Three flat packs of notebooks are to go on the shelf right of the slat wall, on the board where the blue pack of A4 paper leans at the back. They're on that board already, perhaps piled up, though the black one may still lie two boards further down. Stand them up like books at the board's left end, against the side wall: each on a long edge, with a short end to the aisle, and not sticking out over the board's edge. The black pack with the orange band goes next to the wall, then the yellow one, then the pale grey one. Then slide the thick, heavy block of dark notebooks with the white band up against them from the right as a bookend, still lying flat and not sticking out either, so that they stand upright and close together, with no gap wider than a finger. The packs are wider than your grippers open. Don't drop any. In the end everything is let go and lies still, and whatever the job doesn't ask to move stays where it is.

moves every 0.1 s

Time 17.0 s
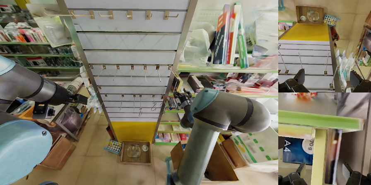C542 R596635411501501600401515500066 L424590327499588548400500499088

R519500474494498451460
R519502485491497444460
R519503496490494440460
R519503497489493439466
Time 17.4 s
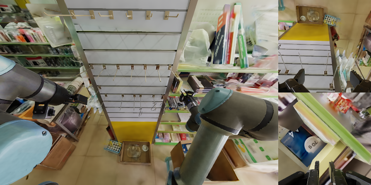C542 R603636406500511599434574491014 L424590327499588548400500499088

R519503499489491439478
R519503498489490439493
R519503499490487439500
R519503499490485440500
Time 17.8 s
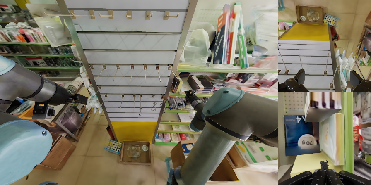C542 R610638405500525597506597475000 L424590327499588548400500499088

R519503499490482440500
R519502499489481441500
R519502499490478442500
R519502499490477442500
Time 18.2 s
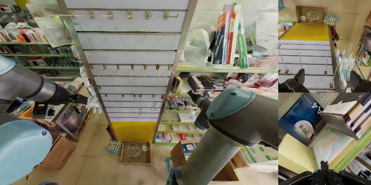C542 R616640405499537593574562476000 L424590327499588548400500499088

R519502499491476445500
R517501499491476448500
R514501500493481461500
R510500500495486472500
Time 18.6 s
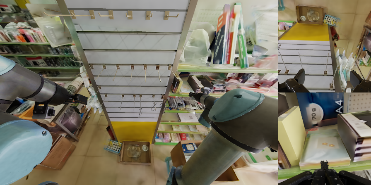C542 R621641405499547588600508497000 L424590327499588548400500499088

R506499500498494488500
R503498500499497495500
R502498500
R501497500
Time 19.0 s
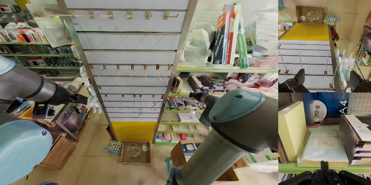C542 R622641405499549587600500501000 L424590327499588548400500499088

R501497500
R501497500
hold
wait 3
R500501508
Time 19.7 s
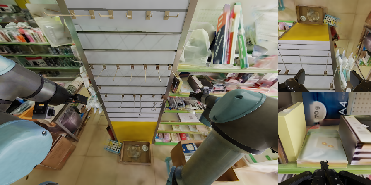C542 R623640405499549587600500501000 L424590327499588548400500499088

R500501516
R500503536
R500504548
R500504560
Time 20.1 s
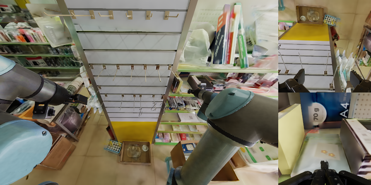C542 R623640418499548588600500501000 L424590327499588548400500499088

R500505561
R500505563
R500506562
R500505561
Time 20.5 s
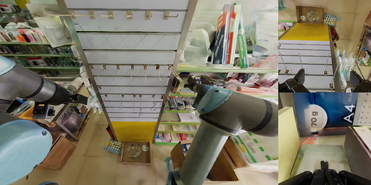C542 R623641440499548588600500501000 L424590327499588548400500499088

R499505560
R499505558
R499505557
R500505555
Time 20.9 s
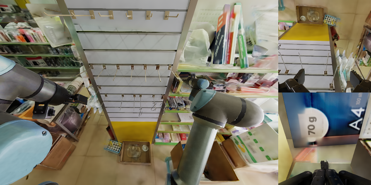C542 R623642461499548588600500501000 L424590327499588548400500499088

R500505554
R500506541
R499505529
R499505513
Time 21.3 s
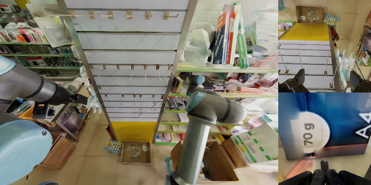C542 R624642475499548588600500501000 L424590327499588548400500499088

R499503506
R499504500
R499503500
R499503500
R499502500
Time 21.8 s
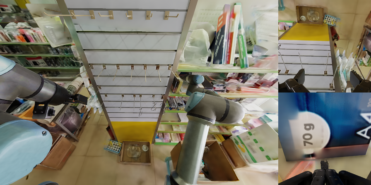C542 R623643476499549587600500501000 L424590327499588548400500499088

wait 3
R500503500
R500505500
R500509500
R500512499
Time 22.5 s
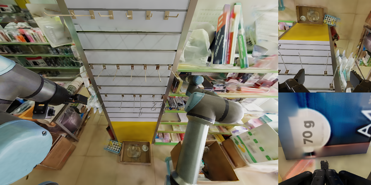C542 R623645476499549587600500501000 L424590327499588548400500499088

R500511495
R500509491
R500504486
R501497483
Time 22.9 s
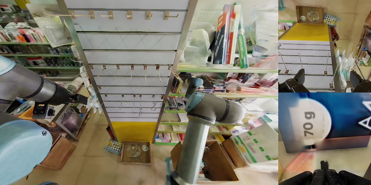C542 R623648472499549587600500501000 L424590327499588548400500499088

R501496481
R501497480
R501497480
R501498480
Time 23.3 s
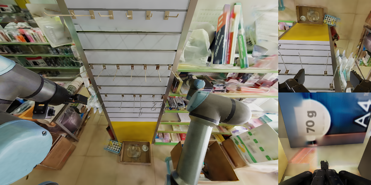C542 R623648465499549587600500501000 L424590327499588548400500499088

R502498480
R502498480
R501498481
R501497482
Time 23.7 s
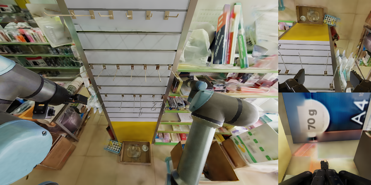C542 R623647459499548587600500501000 L424590327499588548400500499088

R501493486
R502489489
R501485482
R501483472
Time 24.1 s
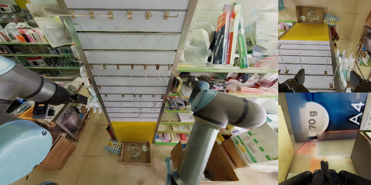C542 R623644453499549587600501501000 L424590327499588548400500499088

R500485454
R500487444
R500489435501501501500
R500489434
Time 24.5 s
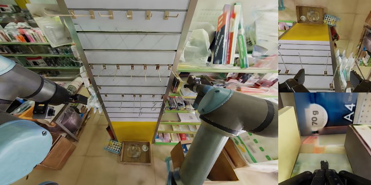C542 R623641433499549587600501501000 L424590327499588548400500499088

R500491434505506510540
R500494435508510518540
R500498435513516533540
R499499435515518540540
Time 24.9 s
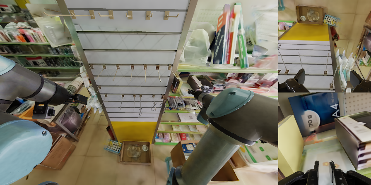C542 R622640409499539592595528489029 L424590327499588548400500499088

R499504444517518547531
R499508453517517548519
R500517469516513550507
R500521478516512551500
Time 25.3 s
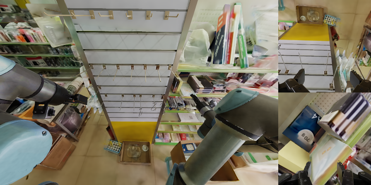C542 R622643394501519598558580484054 L424590327499588548400500499088

R500523486516508550500
R500522487516507548500
R501516491513503536500
R501511494509502526500
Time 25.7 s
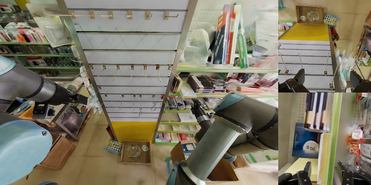C542 R622651389502502600507600498054 L424590327499588548400500499088

R502504497504500511500
R501502499502500505500
hold
hold
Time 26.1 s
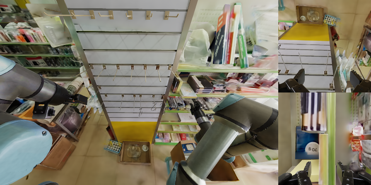C542 R622651389502500600499600500054 L424590327499588548400500499088

hold
hold
R501499506
R501499512
R501500526
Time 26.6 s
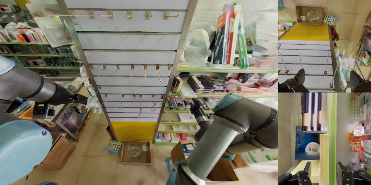C542 R622651391502500600500600500054 L424590327499588548400500499088

R500501535
R500501541
R501500541
R501500533
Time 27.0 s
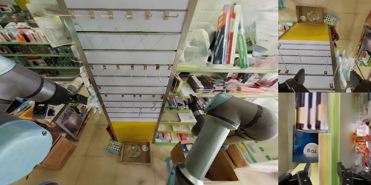C542 R622651406502499600500600501054 L424590327499588548400500499088

R501500527
R500501514499500500460
R500501509499500500460
R500501502500500500460
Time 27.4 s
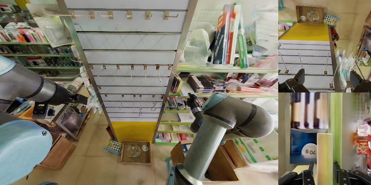C542 R622652411502500600500600500040 L424590327499588548400500499088

R500499501501500500460
R500500500500500500473
R500499500500500500473
R500500500500500500473
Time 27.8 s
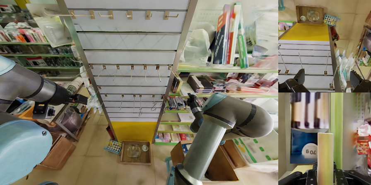C542 R622651411502500600500600500027 L424590327499588548400500499088

hold
hold
hold
hold
R500497500500500503490
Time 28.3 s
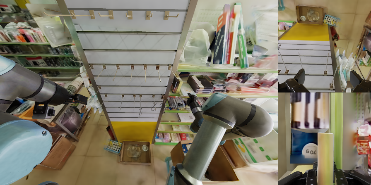C542 R622651411502500600499600500027 L424590327499588548400500499088

R500494500500500506490
R500487500500500515490
R500483500501500521490
R499480500501500529490
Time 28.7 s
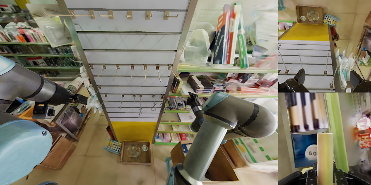C542 R622648411502500600480598500027 L424590327499588548400500499088

R498480500501500532490
R496481501501499534490
R496482502501499533490
R496484503501499533490
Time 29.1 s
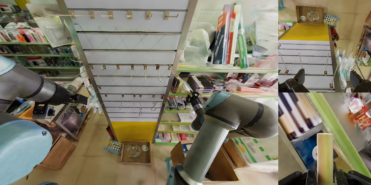C542 R622641412502500600442582501027 L424590327499588548400500499088

R495485504501499533490
R495488506501499534490
R495490507501499534490
R495492510500499534490
